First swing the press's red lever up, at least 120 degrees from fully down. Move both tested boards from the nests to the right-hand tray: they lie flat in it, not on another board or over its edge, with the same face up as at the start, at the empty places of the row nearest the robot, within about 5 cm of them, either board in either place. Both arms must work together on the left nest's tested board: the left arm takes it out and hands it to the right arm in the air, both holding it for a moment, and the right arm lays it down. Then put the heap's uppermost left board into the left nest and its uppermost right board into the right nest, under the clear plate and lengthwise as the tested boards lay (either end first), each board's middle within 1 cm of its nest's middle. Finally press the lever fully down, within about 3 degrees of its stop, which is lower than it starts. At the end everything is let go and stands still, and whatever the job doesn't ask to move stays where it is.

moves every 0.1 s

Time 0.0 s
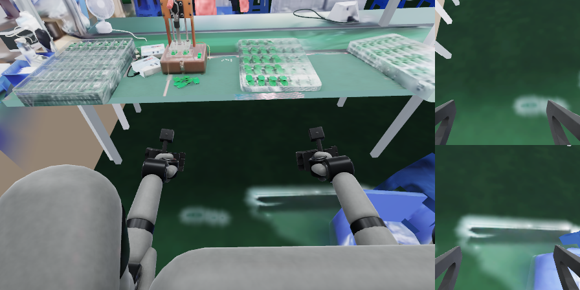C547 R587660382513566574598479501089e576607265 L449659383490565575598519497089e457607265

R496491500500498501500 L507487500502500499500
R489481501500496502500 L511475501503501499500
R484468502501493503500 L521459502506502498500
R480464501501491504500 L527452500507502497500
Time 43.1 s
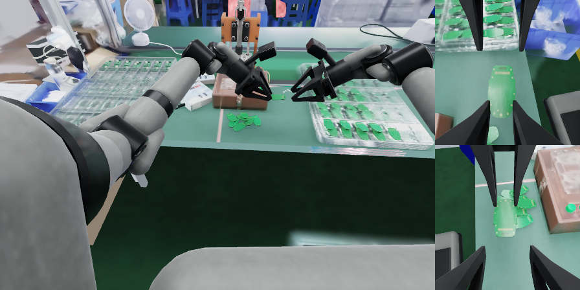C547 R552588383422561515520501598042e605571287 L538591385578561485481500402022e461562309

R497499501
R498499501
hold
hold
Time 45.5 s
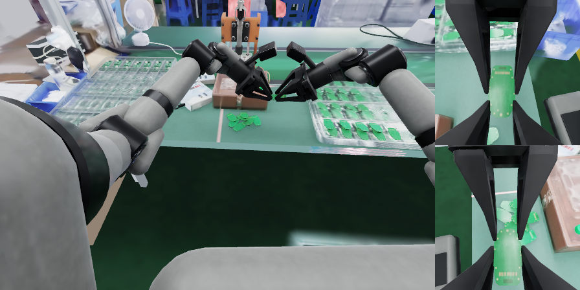C547 R541591384423562517520499598025e601572289 L538591385578560485481500402022e460562309

R500499500500500500493
R500500500500500500493
R500500500500500500493
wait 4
L500500499500500500514
L500500499500500500510
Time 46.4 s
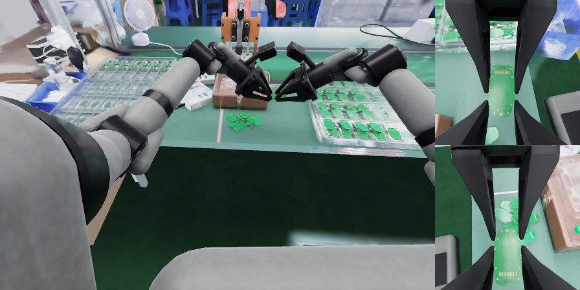C547 R541591384423562517520499598025e601572289 L538591385578561485481500402028e460562309

L500499500500500500506
hold
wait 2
L488497502499497500500
L475496505499494500500
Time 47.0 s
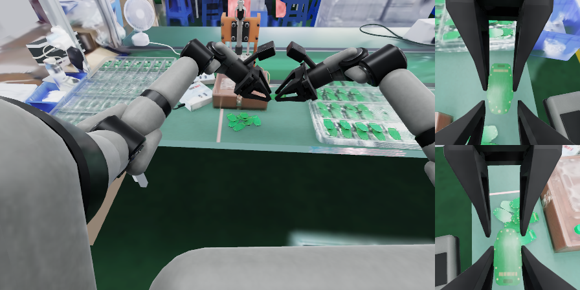C547 R541590384423562517520499598025e602572289 L536590385578560486482500402031e458562308

R514499498500502500490 L468501506499485501500
R529497495500504500490 L468505507498476501500
R543500499501514501490 L474510503497474501500
R547508501500522502490 L478513502497473502500
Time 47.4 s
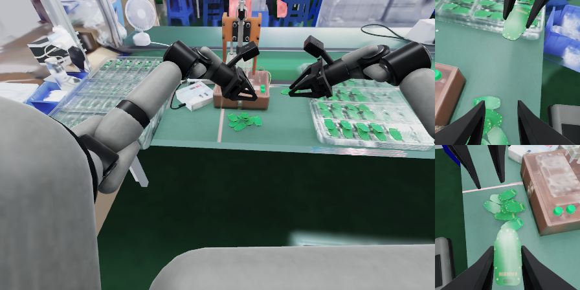C547 R553587385426560529534496594025e605574284 L526592387578562509514497401031e449567303

R542515501499527504490 L483511502498472501500
R538515502499528504490 L486510501498473500500
R536514502500528504490 L488512500497473500500
R537512502501528504490 L490513499497472500500
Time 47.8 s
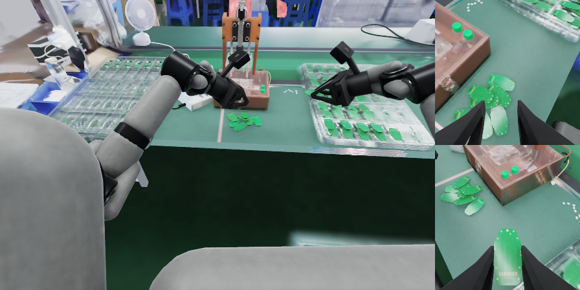C547 R569591387439557555565496576025e606582276 L520596388569564534548495413031e447576297

R541514498501528504490 L495510498497473500500
R546515495501528504490 L496510498497474499500e532534488
R555518488502527504490 L495510500498473499500
R561520482502527503490 L495510499498473499500
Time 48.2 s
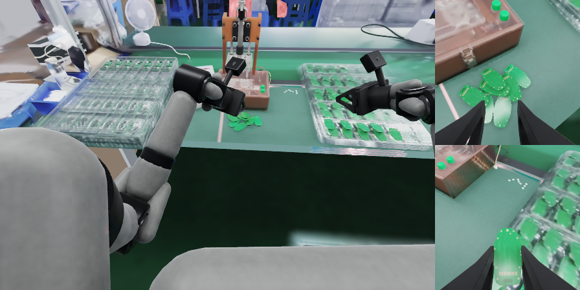C547 R589594386464552577590497544025e599594269 L517600388551566556578493438031e459590292

R566523476501525503490 L495511500497473499500
R565523474501523502490 L492511501496473499500
R567521473501522501490 L493511502496475500500
R565520474501522501490 L494512503495477500500
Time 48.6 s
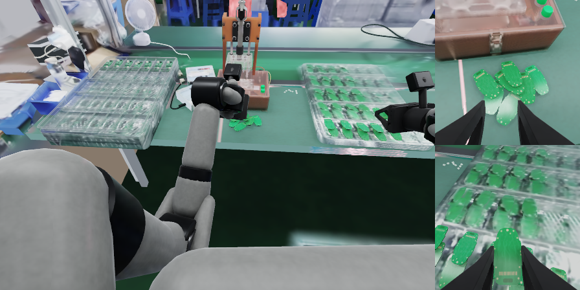C547 R620602375495550587600498507025e592602260 L514605388525569568596491474031e483598287

R560519476501520501490 L495512503495481500500
R551517479502517501490e492506492 L495513503495484500500
R537513485501512500490e495503495 L494514505494485500500e539491498
R526509489501509501490 L495514507494486500500e540486501
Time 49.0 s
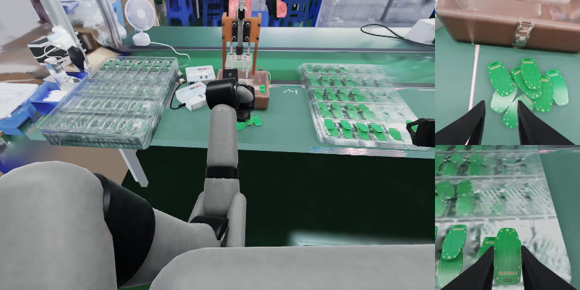C547 R639607368513549586599499485025e589604257 L511610390508575566600492497031e498597286

R512504495501504501490 L501512507494490499500
R506502497 L502511507494492499500
L498507504496495500500
L497501502
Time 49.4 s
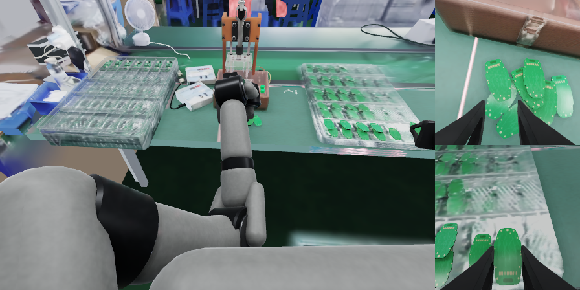C547 R641608367515548586599500483025e588604258 L513614392504579562599490505031e506592287

L496500501
L496501500
L496501500
L497500500
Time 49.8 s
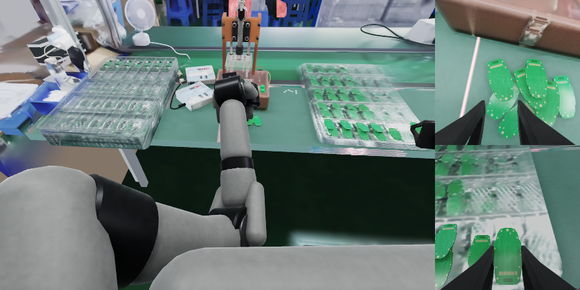C547 R641608367515548586598499483025e588604258 L512614392504579561599491506031e506592287

hold
hold
hold
R502508505499498500490 L500502502
R503516510497496500490 L501504504
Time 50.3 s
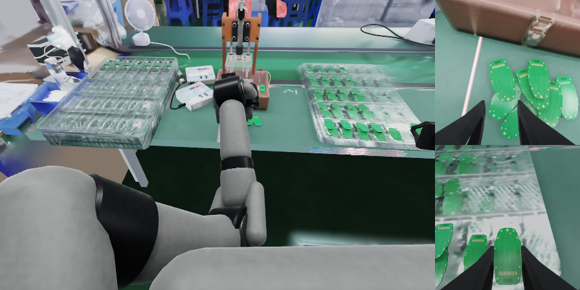C547 R643611367515549586599500483025e588604258 L512615392503579561599491507031e506592288

R502516510497496500490 L502505505501501501500
R498506510499496499490 L503503505
R499500507 L502504505e507496499
R498502505 L502506505e508496499
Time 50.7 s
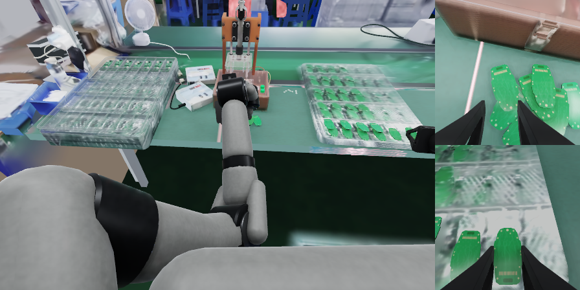C547 R644615369513550585599500486025e589603259 L511616394501578562600494507031e506591288

R497504504 L505504505
R497503504 L505506504
R497501504 L503506504
R498500503 L504506504
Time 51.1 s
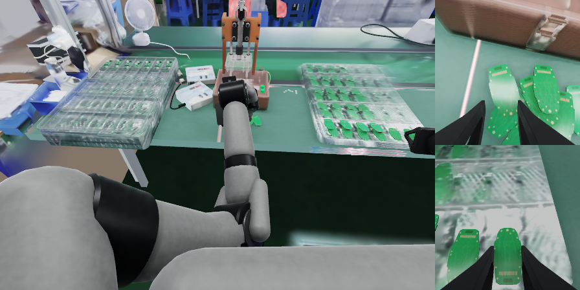C547 R644616370512551585599500486025e589603259 L511619395501579562600493507031e507591288

R498499503 L504502503
R497499503 L504502501
R497499503 L504502500
R497499503 L504502500
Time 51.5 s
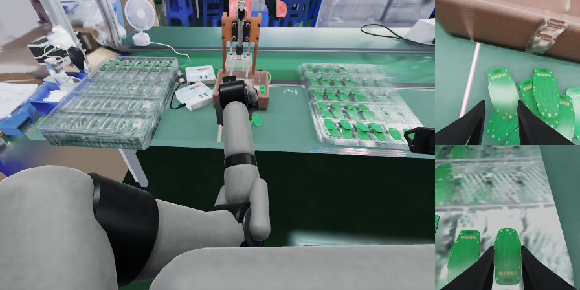C547 R643616370512551585599500486025e589603259 L511619396501578562600493507031e507590289

R498499502 L504502500
L504501500
L503501500
L502501500
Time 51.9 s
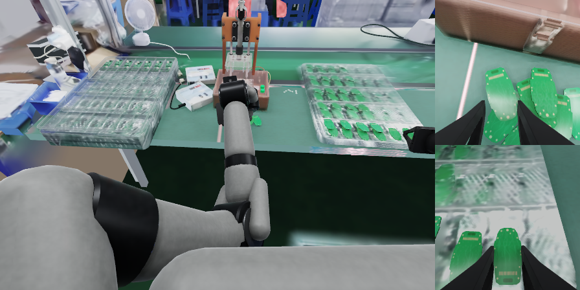C547 R643616371512551585599499487025e590603259 L512620396502579562600492506031e507590289

hold
hold
hold
R500500500500500500514 L500499500501500500483
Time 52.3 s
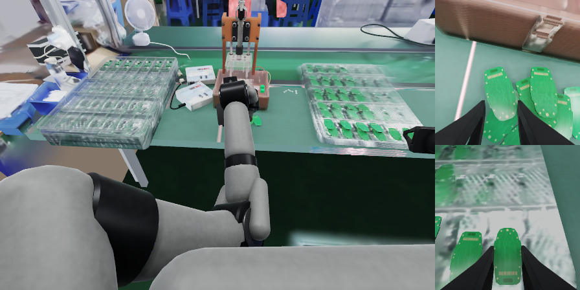C547 R643616371512551585599499487027e590603259 L512620396502579562600492506028e507590289

R500500500500500500512 L500499500501500500483
R500500500500500501508 L501499501501500500490
L500498501500500500491
L500499500500500500491
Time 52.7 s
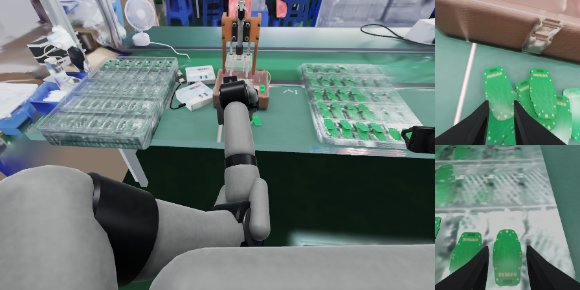C547 R643616371512551585599499487036e590603259 L512620396502578562600492506024e507590289

hold
R500492496
R499483493
R494470490 L500492500
R490463488499499500500 L500486500500501501490
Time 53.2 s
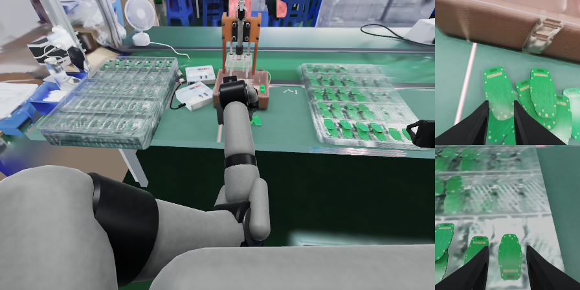C547 R642610369512550586599499487036e590603259 L512620396502578562599492506024e507590289

R467469498498494500500 L500479499502505501490
R449478508498491500500 L501472500505510502490
R435485516497489501500 L498469498506515503490
R436486517497489500500 L496468496507518504490
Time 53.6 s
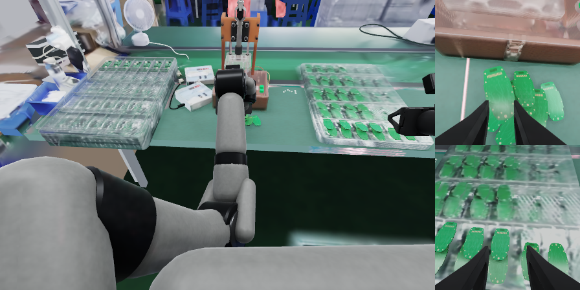C547 R621600372501554584600499499036e591602261 L513608395513575565599493489024e498592290

R437481518498489500500 L489465498508519504490
R438482518498490500500 L484466500508519505490
R439482518498490500500 L479474511506516505490
R439482517499490500500 L480479521504514505490
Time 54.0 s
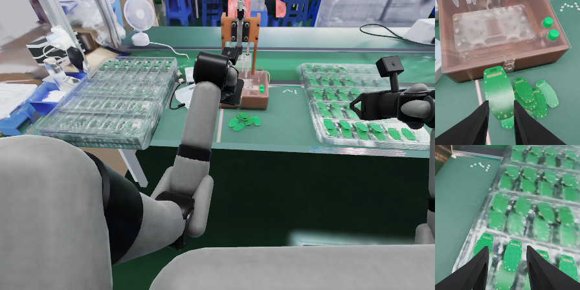C547 R595594379488558581599499515036e591599269 L509596396528569567593499463024e479591295

R448483515499492500500 L487490532500507503490
R455485513499493500500e498489522 L494498538498502502490
R470488510499496500500e501490517 L504500531
R477493507499496501500 L506495523499500500490
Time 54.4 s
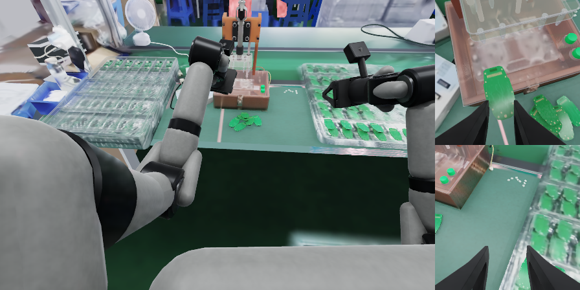C547 R578588384480559579597499525036e590596277 L507596409528572564591500459024e475581303

R490498503 L504496513
R496500500 L501497505
L498498502
L497499501
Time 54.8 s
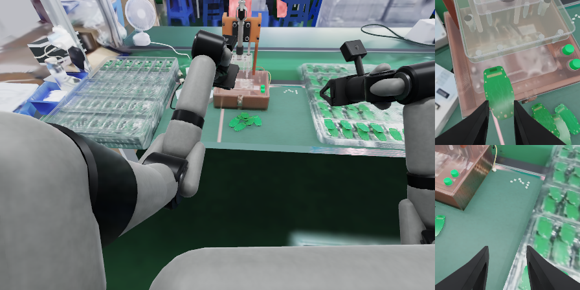C547 R577588384480559578597499526036e590595278 L508595411529572563591500459024e477578305

L497499501
L497500501
L498500501
hold
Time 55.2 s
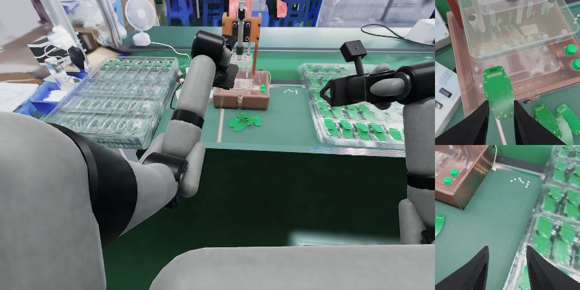C547 R577588384480559578597499526036e590595278 L508595411528572564592500460024e477578305

hold
hold
L502504509
L504509518
L505512520499499500490
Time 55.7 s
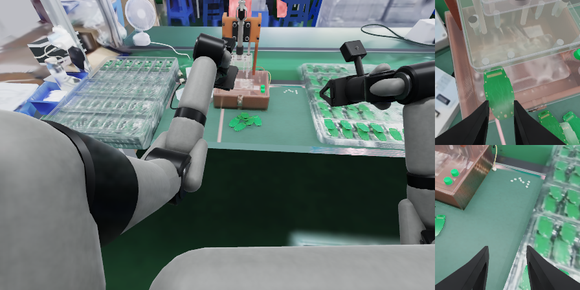C547 R576588384480559578597499526036e590595278 L508599416528572563592499460024e479576307

L507507520499499499490
L506502515
L504501509
L501501506
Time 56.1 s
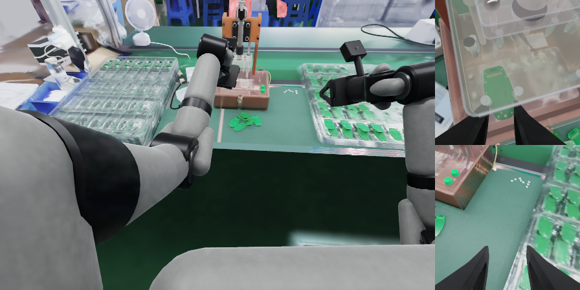C547 R576588384480559578597500526036e590595278 L510601421529572563592498460024e482570310

L500503506
L499502504
hold
hold
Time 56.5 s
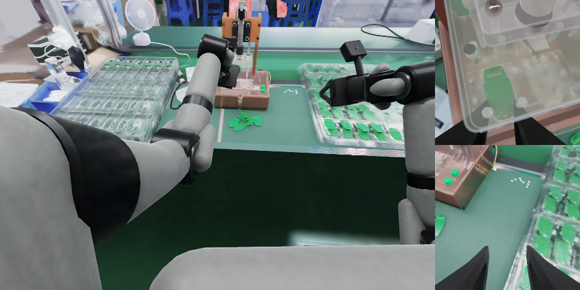C547 R576588384480559578597500526036e590595278 L510601422529572563592498460024e483568310

hold
L499501500500499501514
L499501500500499501512
L499500500500500500509
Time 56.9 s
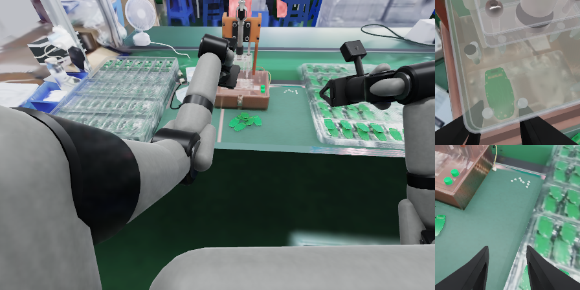C547 R576588384480559578597500526036e590595278 L510601422528572563592499461034e483569310

hold
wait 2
L498494494
L495488488
L488483475502500500500
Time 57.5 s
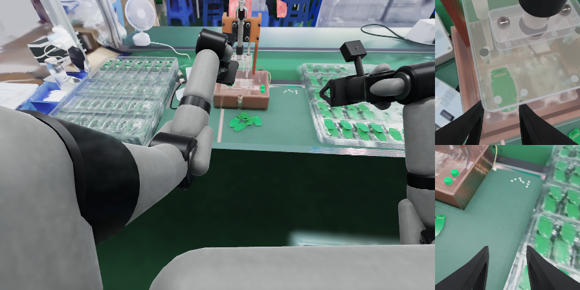C547 R576588384480559578597500526036e590595278 L508595420527571565592500462035e481572308

L483488463502500498500
R488504503499499500500 L468482464509499495500
R476507505498498501500 L458471470516498494500
R458513508496496502500e488499512 L457461475519498493500
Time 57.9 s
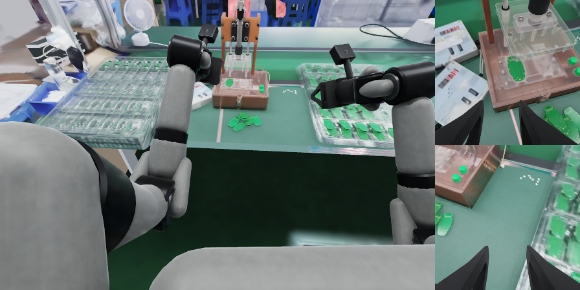C547 R570591385478561576596501527036e587596280 L495583407529556578594501465035e471587299

R451514511496496502500e484498516 L457456479520498492500
R441516512496494503500 L471447488518501492500
R440515513496495503500 L483440495516505493500
R440514514496495503500 L497432505513508494500
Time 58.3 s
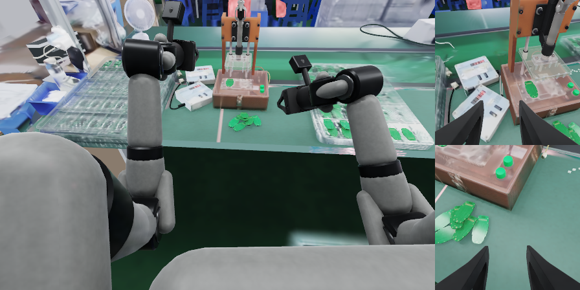C547 R546600389470567568594508534036e577595286 L482562403534534588593499464035e465591294

R440513515496495503500 L503425509512509495500
R449514515496498502500 L508432510510509496500
R457516514495501501500 L506445509508508497500e492471519
R472516513493505500500 L507460506505507497500e493478513
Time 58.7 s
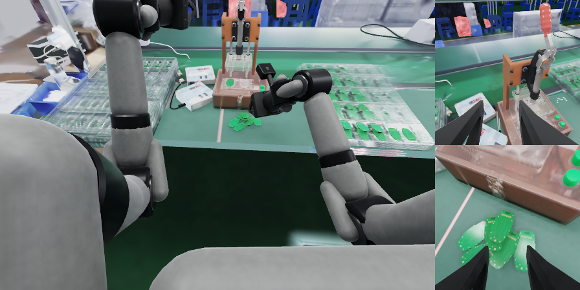C547 R527609393467572561593513534036e565594292 L483538407544520587589499455035e463581302

R481516511493507499500 L504471504504504499500
R490511509494507498500 L502485501502503500500
R495510507495506498500 L503495499
R501504505498504498500
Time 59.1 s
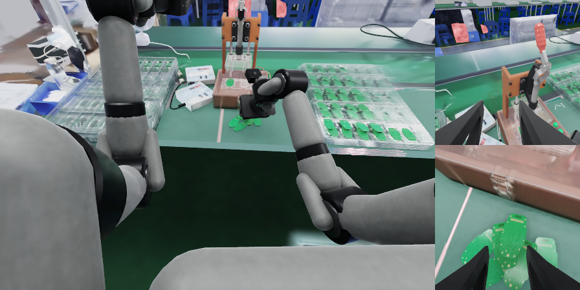C547 R522615396474578557596514526036e555592296 L483532408546517587588500453035e462577304

R502499503 L502500499
R503498502 L503500499
R503498502
R503498502
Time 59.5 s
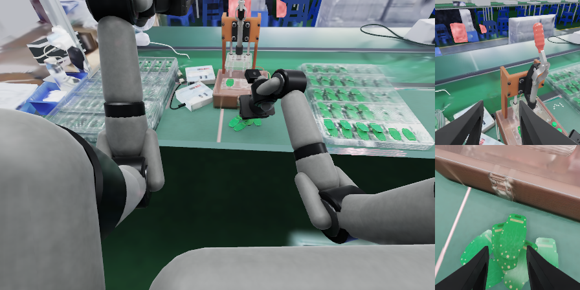C547 R522615396474578557596513525036e554591296 L484532408547518586588500452035e462577304

R503498502
R502498502
R501499502
hold
